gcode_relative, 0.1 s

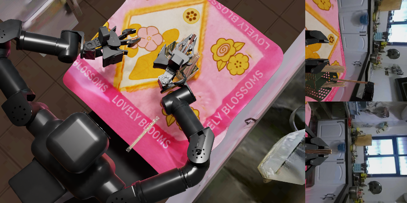R 639 -1 336, 99 16 3, 16 -99 -5, 10. L 519 210 237, 90 -37 -21, -37 -93 4, 36. Camera 196 -193 1473, 12 12 -99, 68 -74 0

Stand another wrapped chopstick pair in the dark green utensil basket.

T1 G91 G1 X-1.3 Y2.2 Z-7.5 A0.1 B-0.6 C-0.1 S0.0
T2 G91 G1 X0.0 Y0.0 Z0.0 A0.0 B0.0 C0.0 S35.5
